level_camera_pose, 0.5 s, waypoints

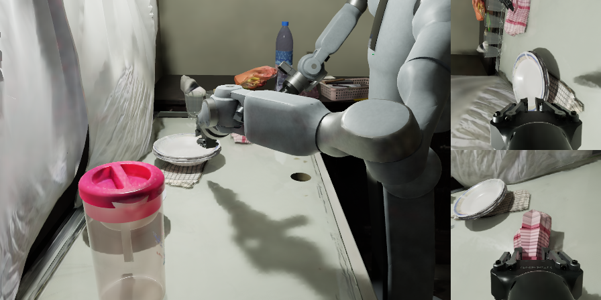R 106 508 1477, -69 66 -28, -8 32 94, 35. L -75 420 1114, -29 52 81, 19 86 -48, 15. Camera 553, 0 38 93, 100 0 0
R526627619431566472492532594035 L481605529471552581519586452015

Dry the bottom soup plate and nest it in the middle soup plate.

R526629620431567472492532595030 L481605529472552581518585451016
